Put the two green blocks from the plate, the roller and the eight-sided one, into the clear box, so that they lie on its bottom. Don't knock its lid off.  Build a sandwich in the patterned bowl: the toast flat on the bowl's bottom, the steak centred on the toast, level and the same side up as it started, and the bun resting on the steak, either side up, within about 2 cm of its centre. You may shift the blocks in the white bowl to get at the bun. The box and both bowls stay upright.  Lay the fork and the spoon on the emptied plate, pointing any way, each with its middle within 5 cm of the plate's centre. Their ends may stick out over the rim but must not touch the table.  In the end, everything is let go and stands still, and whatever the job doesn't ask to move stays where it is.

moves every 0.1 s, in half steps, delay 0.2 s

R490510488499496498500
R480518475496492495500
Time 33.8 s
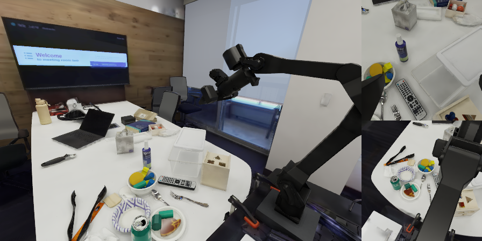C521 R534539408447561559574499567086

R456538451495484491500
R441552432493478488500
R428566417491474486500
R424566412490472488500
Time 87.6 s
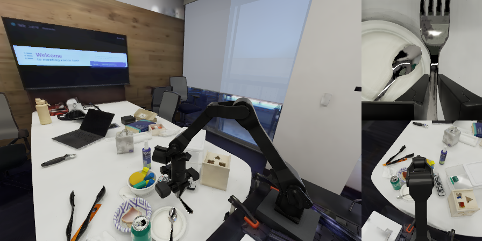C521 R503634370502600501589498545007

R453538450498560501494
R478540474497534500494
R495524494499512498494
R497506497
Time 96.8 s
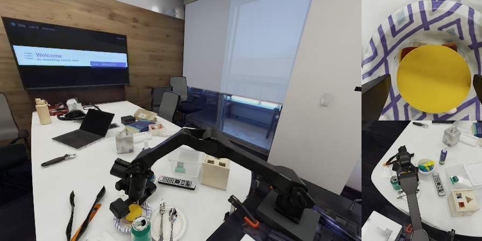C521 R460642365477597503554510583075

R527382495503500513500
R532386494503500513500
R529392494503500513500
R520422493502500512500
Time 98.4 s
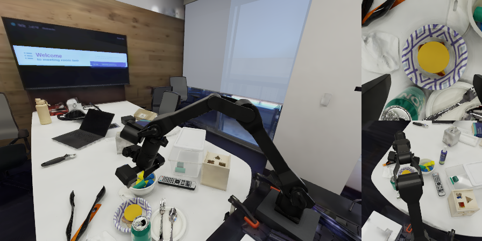C521 R467608364464593505553516584075

hold
hold
hold
hold
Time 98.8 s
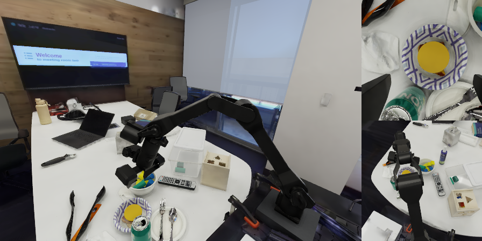C521 R467608364464593505553515584075

done
